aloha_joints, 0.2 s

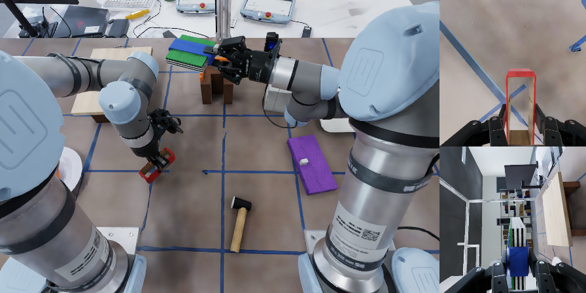R joints 93 -60 116 -237 -21 90, 505 38 320, 30 95 0, 1 0 -100, 30. L joints -96 -106 -114 -230 -91 213, 308 209 75, 0 0 -100, -63 -78 0, 39. Camera 4 -2 725, 49 2 -87, 2 -100 -1
[-1.675, -1.846, -1.985, -4.022, -1.589, 3.716, 0.48, 1.622, -1.050, 2.031, -4.142, -0.361, 1.575, 0.37]

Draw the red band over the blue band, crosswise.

[-1.674, -1.846, -1.985, -4.022, -1.589, 3.716, 0.01, 1.566, -0.870, 1.692, -3.995, -0.029, 1.585, 0.00]
